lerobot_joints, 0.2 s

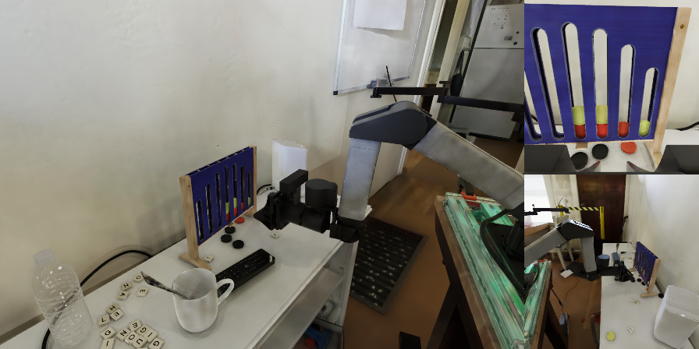R joints 0 151 63 85 16 0, 556 -50 84, 96 -28 -4, -28 -96 1, 28. Camera 318 567 504, 32 -85 -41, -94 -35 0
{"j1.pos": -0.3, "j2.pos": 151.4, "j3.pos": 63.5, "j4.pos": 85.1, "j5.pos": 16.1, "j6.pos": 0.3, "grip.pos": 38}

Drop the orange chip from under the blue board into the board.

{"j1.pos": -1.9, "j2.pos": 158.1, "j3.pos": 69.0, "j4.pos": 86.6, "j5.pos": 14.1, "j6.pos": 0.4, "grip.pos": 36}
